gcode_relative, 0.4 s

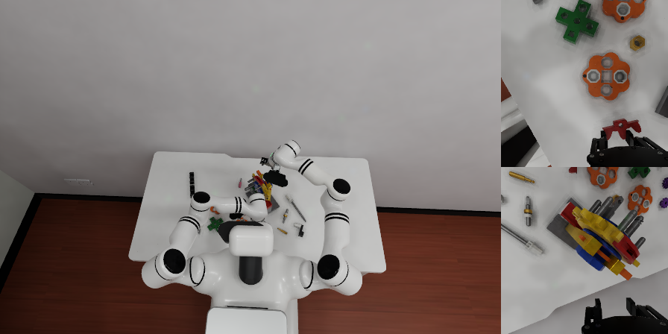R 517 -54 229, 37 18 -91, 21 94 27, 42. L 263 -13 50, 0 0 -100, 88 -47 0, 34. Camera -157 -18 1373, 50 3 -87, 4 -100 -2

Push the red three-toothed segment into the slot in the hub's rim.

T1 G91 G1 X0.0 Y0.0 Z0.0 A0.0 B0.0 C0.0 S43.0
T2 G91 G1 X19.8 Y2.0 Z54.9 A-9.3 B-1.8 C7.1 S0.0
